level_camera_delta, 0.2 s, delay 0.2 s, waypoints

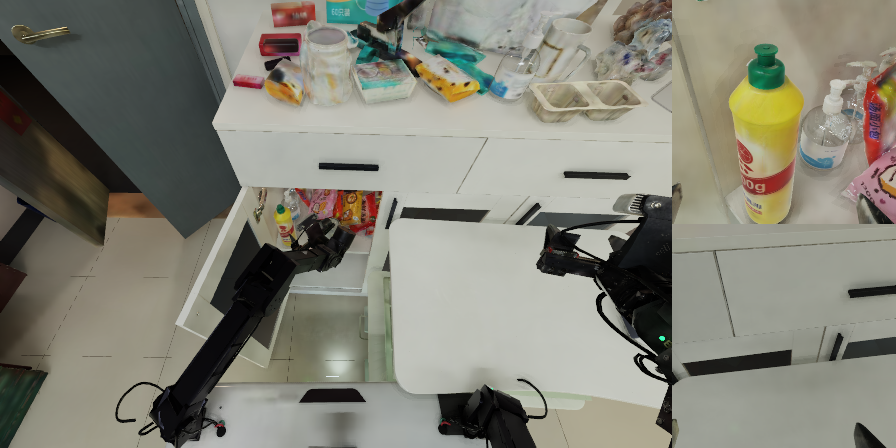R 361 345 207, 20 41 89, 98 0 -22, 87. L -118 788 506, -65 26 72, 74 -1 67, 87. Camera 993, 0 83 55, 100 0 0

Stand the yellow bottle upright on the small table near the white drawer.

R500500499500500500501 L491508504499495504501
